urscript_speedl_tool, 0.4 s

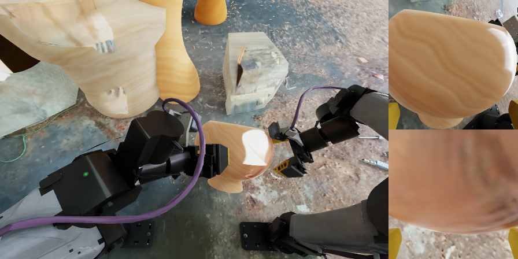R 240 464 156, -63 77 -11, 13 25 96, 93. L 26 371 134, 68 62 39, 73 -60 -32, 93. Camera 571, -1 88 47, 100 1 0

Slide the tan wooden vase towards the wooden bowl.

speedl(in_tool([0.021, 0.006, 0.013, -0.04, 0.08, 0.00]), a=5) # right
rq_move(0) # right
speedl(in_tool([-0.008, 0.033, 0.020, -0.16, -0.06, 0.04]), a=5) # left
rq_move(0) # left
